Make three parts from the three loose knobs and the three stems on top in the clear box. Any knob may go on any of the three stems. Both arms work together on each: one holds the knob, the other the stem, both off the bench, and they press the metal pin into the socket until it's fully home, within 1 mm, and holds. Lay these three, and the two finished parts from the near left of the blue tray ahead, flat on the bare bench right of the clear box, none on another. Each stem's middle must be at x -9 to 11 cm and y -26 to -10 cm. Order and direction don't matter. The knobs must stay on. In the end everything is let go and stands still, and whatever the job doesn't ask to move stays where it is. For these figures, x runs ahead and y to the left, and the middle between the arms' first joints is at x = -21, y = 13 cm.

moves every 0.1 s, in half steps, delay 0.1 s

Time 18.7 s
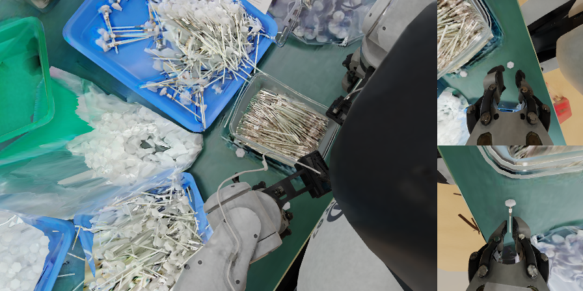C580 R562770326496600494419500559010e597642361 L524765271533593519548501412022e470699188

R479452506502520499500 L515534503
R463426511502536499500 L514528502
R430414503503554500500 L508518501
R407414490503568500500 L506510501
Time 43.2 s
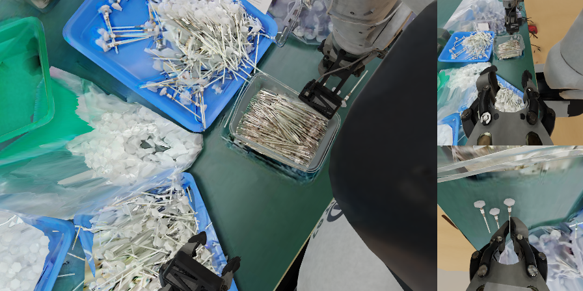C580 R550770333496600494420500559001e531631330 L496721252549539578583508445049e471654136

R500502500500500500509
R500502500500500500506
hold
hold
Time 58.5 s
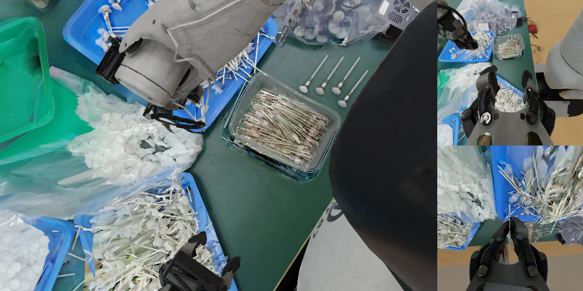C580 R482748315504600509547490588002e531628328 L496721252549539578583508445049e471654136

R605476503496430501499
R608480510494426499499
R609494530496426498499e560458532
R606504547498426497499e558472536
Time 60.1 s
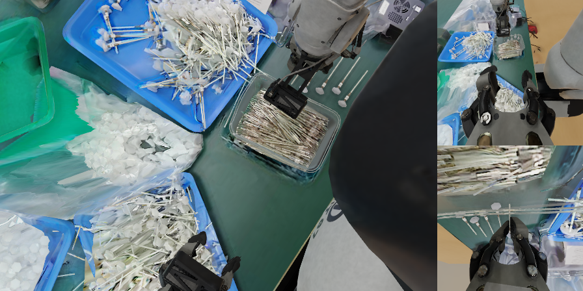C580 R537769335500600500419500559002e548628346 L496721252549539578583508445049e471654136

R501508502
R501504502
hold
hold
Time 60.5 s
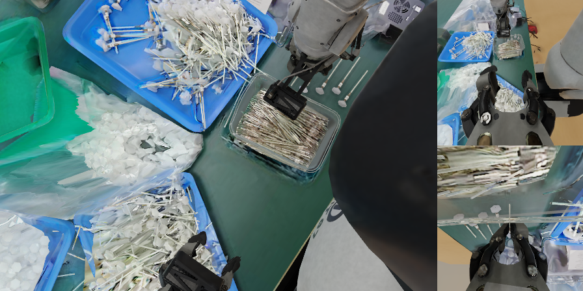C580 R537771335500600500419500559002e548630347 L496721252549539578583508445049e471654136

R501502502500500500514
R501502502500500500509
R501500502500500500506
R501500502
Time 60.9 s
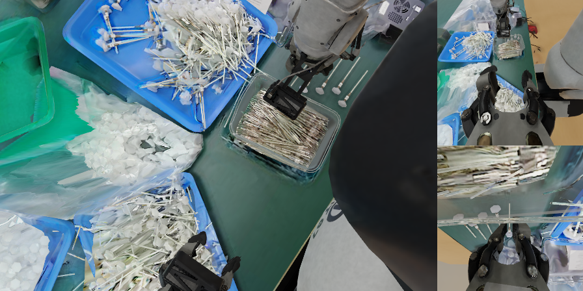C580 R537771335500600500420500559011e548630347 L496721252549539578583508445049e471654136

hold
R502502499
R502492499
R502482499497500500500
R498448497491500504500
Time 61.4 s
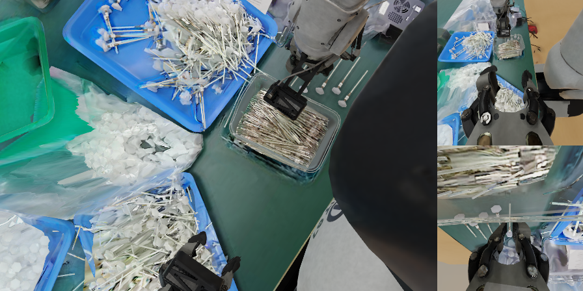C580 R537770335500600499419500559011e550628347 L496721252549539578583508445049e471654136

R492418493486500511500
R497394510477500520539
R506384528471502525539e641414511
R524394562471504525527e653438509
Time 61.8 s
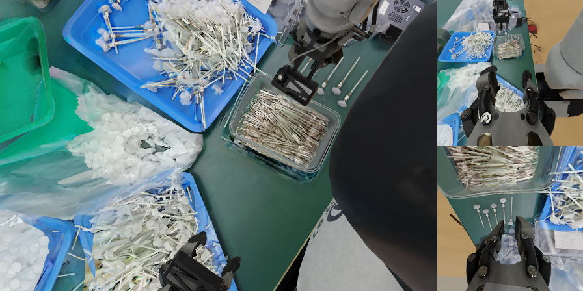C580 R537753334491598484418502558032e563616347 L496721252549539578583508445049e471654136

R531408580472504526509
R528436577482506519500
R521458557488506511500
R511480527495502504500
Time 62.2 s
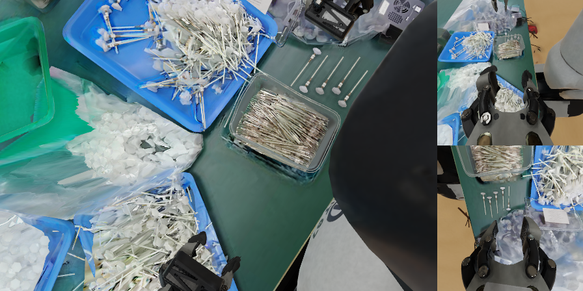C580 R543737346476591466419501559050e586608348 L496721252549539578583508445049e471654136

R504496515
hold
hold
hold
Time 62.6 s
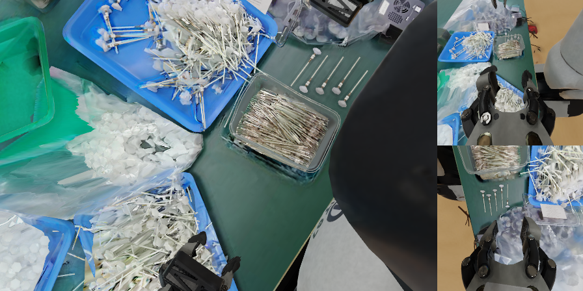C580 R543735348475590466419500559050e588608348 L496721252549539578583508445049e471654136

hold
hold
hold
hold
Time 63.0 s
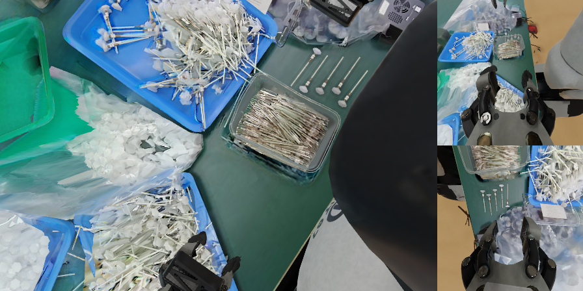C580 R543735349475591466419500559050e588608348 L496721252549539578583508445049e471654136

hold
hold
hold
hold
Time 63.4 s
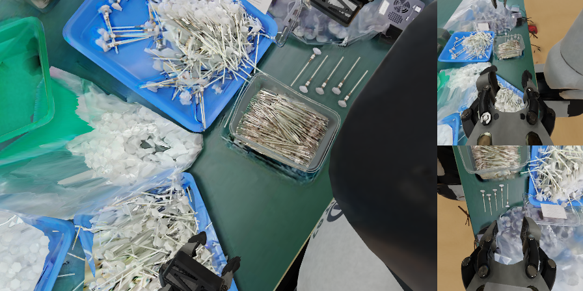C580 R543735349475591466419500559050e588608348 L496721252549539578583508445049e471654136

hold
hold
hold
hold
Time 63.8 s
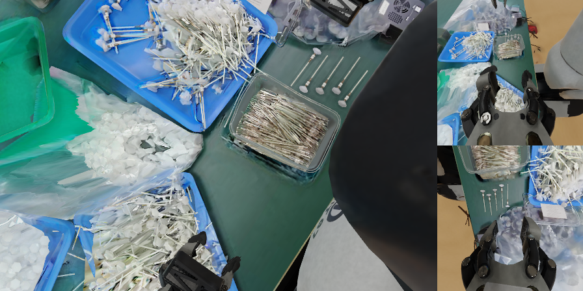C580 R543735349475591466419501559050e588608348 L496721252549539578583508445049e471654136

done
